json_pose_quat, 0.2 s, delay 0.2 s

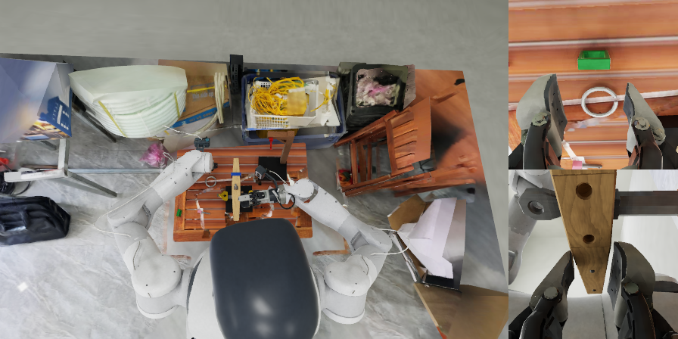R 294 60 229, -16 99 0, 0 0 -100, 31. L 480 229 68, 26 1 -97, 3 -100 0, 55. Camera 73 3 1325, 30 1 -95, 4 -100 0
{"right": {"position": [0.294, 0.060, 0.229], "rotation": [0.705, -0.705, -0.059, 0.058], "gripper": 0.031}, "left": {"position": [0.480, 0.229, 0.068], "rotation": [0.003, -0.991, -0.017, -0.130], "gripper": 0.055}}

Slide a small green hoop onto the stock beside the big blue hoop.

{"right": {"rotation": [0.705, -0.705, -0.059, 0.057], "gripper": 0.013}, "left": {"position": [0.485, 0.228, 0.049], "rotation": [0.001, -0.991, -0.018, -0.130]}}
